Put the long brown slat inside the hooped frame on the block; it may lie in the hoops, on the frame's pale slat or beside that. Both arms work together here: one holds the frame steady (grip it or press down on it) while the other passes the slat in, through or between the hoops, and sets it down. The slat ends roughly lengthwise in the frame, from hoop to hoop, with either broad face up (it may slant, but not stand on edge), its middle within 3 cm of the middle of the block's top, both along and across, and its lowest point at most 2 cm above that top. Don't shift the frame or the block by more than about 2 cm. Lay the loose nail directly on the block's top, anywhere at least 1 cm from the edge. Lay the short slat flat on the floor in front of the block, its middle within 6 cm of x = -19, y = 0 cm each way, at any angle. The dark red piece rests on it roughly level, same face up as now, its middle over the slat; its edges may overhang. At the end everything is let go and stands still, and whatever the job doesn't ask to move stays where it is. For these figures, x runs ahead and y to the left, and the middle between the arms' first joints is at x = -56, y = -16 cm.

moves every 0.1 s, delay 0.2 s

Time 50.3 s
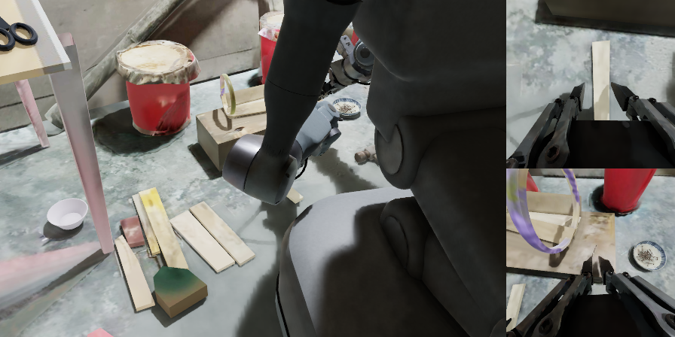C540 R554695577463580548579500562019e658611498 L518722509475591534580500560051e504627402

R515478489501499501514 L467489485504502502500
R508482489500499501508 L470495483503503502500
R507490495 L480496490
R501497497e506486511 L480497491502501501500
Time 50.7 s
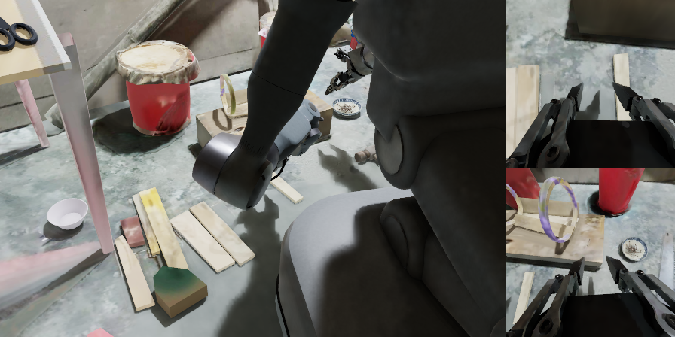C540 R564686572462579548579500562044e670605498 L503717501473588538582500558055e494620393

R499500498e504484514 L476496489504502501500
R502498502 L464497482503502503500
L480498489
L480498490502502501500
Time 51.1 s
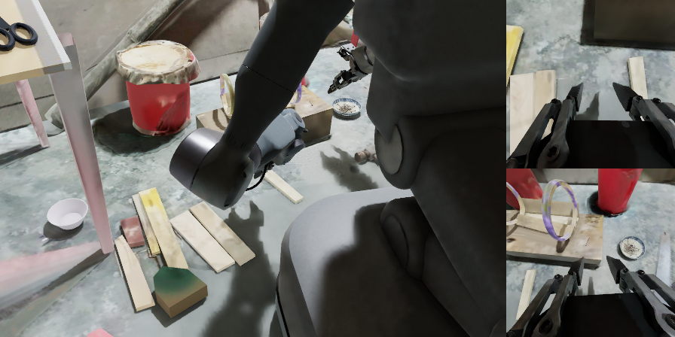C540 R564685571462579548578500562044e672602500 L493716496472586542583500556055e487613387

Re502488510 L475497488504503501500
Re502486512 L464497482503502503500e486478482
R501499502 L479499488e496489488
L478499488501501502500
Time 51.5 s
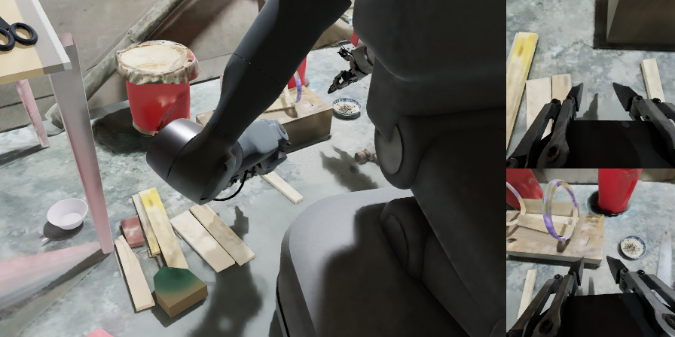C540 R564685571462579548578500562044e673600502 L484715491472584547585499553055e481606382

L472498487503502502500
Re501488510 L463499482503502503500
Re500486512 L478500487501502502500
R501499502 L478500487501502502500
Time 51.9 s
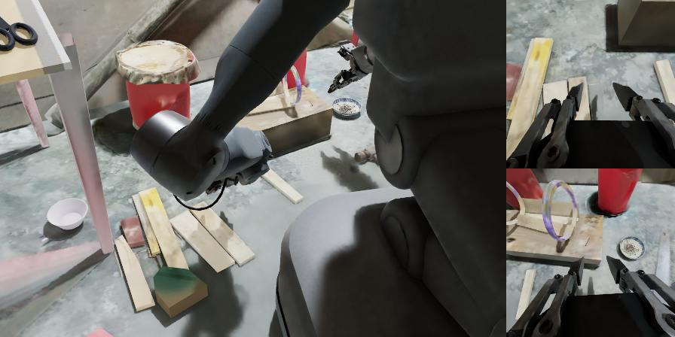C540 R564685571462579547579501562044e673599503 L474715486472581551586499550055e477599378

L473498487503502502500
L463499481502501503500
L478500488
Re500490508 L478501488501501501500
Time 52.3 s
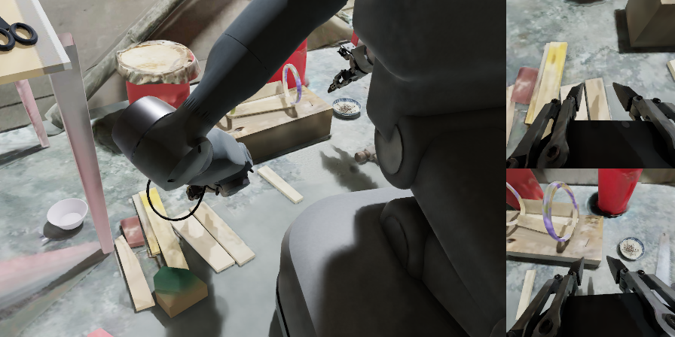C540 R564685571462579548578500562044e673596505 L464714481471579554588499548055e473592375

Re500489508 L473500486502502501500
L462501480501501503500e496487493
L477501488e501494494
L477502488
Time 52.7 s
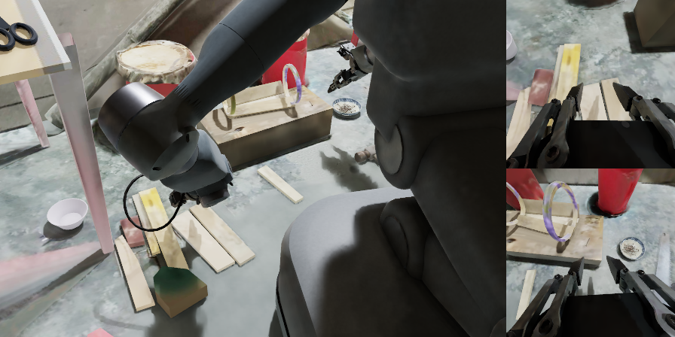C540 R564685571462579548578500562044e672594507 L454714475471577557589500545055e470587374

L474502486
L463502481500500501500
Re500492506 L476501488
Re500491506 L477502488
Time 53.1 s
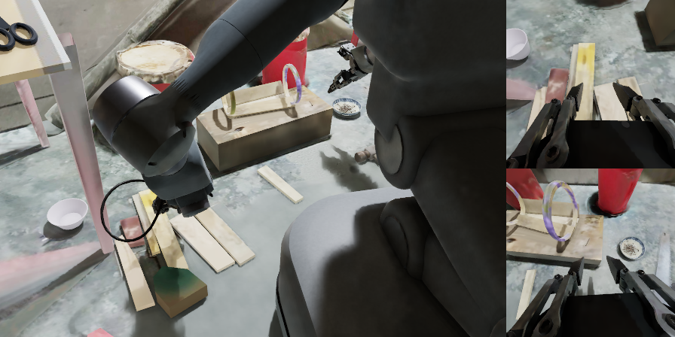C540 R564685571462579548578500562044e672593508 L445715470472577557589499545055e469584373

L478502489
L472501487
L478501490
L484501493e502501498
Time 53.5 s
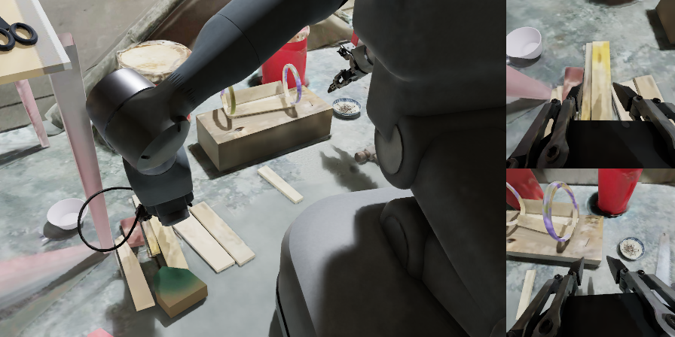C540 R564685571462579548578500562044e672592509 L436716465471577557589500545055e468583373

L487500494
L489500495
L491501495
Re500494504 L491500497
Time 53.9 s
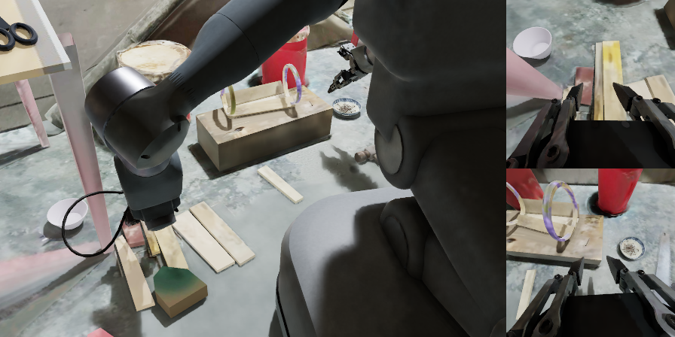C540 R564685571462579548578500562044e672592509 L431717463471577557589500545055e468582373

Re500493505 L491500497
L491499498
L491499498
L493499500
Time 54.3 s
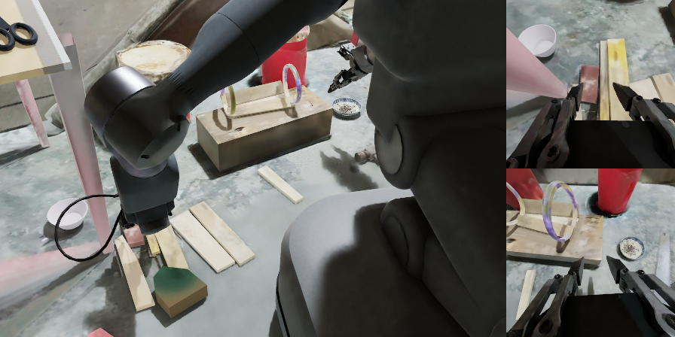C540 R564685571462579548578500562044e672590510 L429717461471577557589500545055e468582373

L495499500
L498499502
L498499502
L498499502
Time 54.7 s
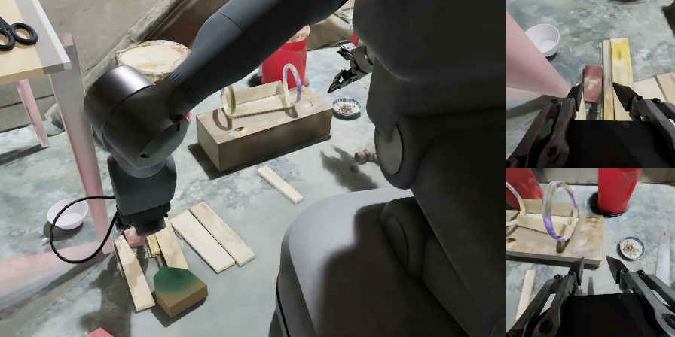C540 R564685571462579548578500562044e672590510 L427717460471577557589500545055e468582373

L499499502
L499499502
L499499502
hold
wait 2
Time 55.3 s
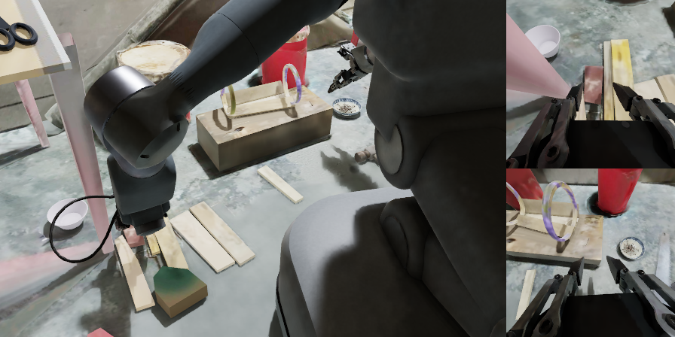C540 R564685571462579548578500562044e672590510 L427717460471577557589500545055e468583373

hold
L494507507500499500500
L488512512
L489512511
L493513506
L497514504
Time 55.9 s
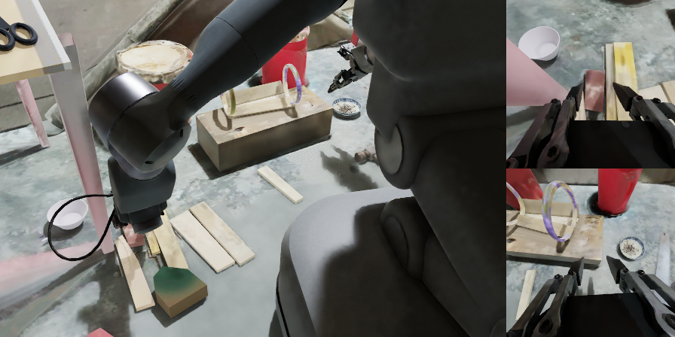C540 R564685571462579548578500562044e672590510 L423720465470576557589500546055e469587376

L498513503500499500500
L498510502
L500507501
L500506500
